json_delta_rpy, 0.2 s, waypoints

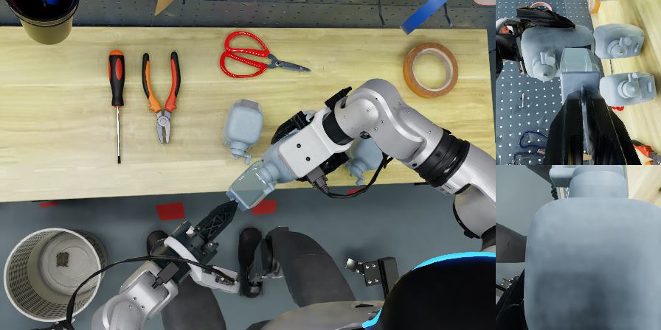R 231 8 153, -30 40 -86, 81 59 -1, 60. L 160 94 155, 69 -71 -16, -12 11 -99, 4. Camera 148 202 876, 10 -18 -98, 0 -98 18

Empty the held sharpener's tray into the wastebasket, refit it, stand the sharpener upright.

{"right": {"grip": 0.24}, "left": {"position": {"x": 3.3, "y": -5.1, "z": 0.5}, "rotation": {"roll": -1.5, "pitch": -1.3, "yaw": 0.4}, "grip": 0.00}}
